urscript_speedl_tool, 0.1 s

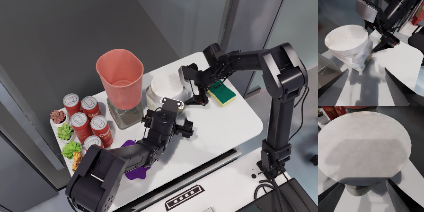R 89 955 652, -72 69 -9, -14 -1 99, 86. L 44 918 530, 27 53 80, 95 0 -32, 87. Camera 1035, 0 85 53, 100 0 0

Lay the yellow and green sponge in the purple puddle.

speedl(in_tool([-0.017, 0.004, -0.024, -0.02, -0.03, 0.01]), a=5) # right
rq_move(0) # right
speedl(in_tool([0.000, 0.000, 0.000, -0.02, 0.00, -0.01]), a=5) # left
rq_move(0) # left
